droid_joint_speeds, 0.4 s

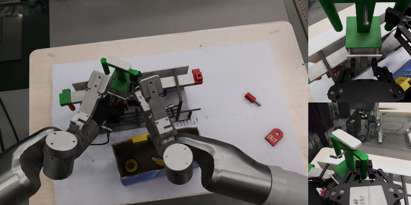R joints 44 32 -65 -117 68 21 -60, 521 -17 295, 93 25 -26, 26 -96 0, 14. L joints -62 46 73 -115 -99 37 43, 491 53 232, 65 -39 -65, -50 -87 1, 32. Camera 175 -16 1030, 35 -5 -93, -13 -99 0

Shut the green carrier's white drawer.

[0.00, 0.00, 0.00, 0.00, 0.00, 0.00, 0.00, 1.00, -0.02, -0.07, 0.01, 0.09, 0.01, 0.02, -0.02, 0.54]
